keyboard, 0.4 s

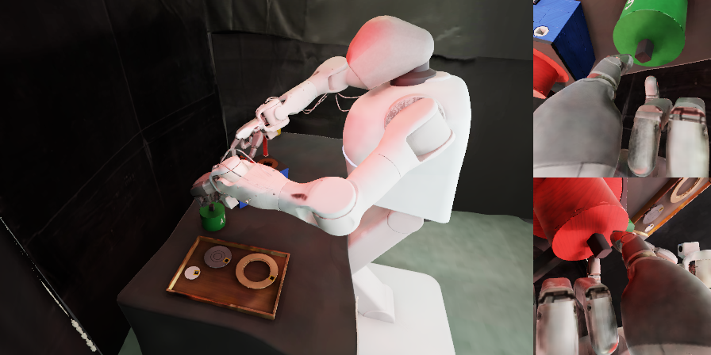R -92 616 999, -13 86 -49, 97 0 -25, 29, tips -45 -76 198, -43 -112 197, -24 -78 95, -3 -79 90, 15 -86 80. L -195 672 813, -4 97 25, -100 -4 0, 27, tips -47 77 195, -46 112 195, -26 77 97, -6 78 92, 12 85 81. Camera 784, 0 58 82, 100 0 0

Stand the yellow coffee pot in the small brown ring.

R> d1 r18 w6 z31 thumb -7 13 3 index -7 -19 3 L> z2
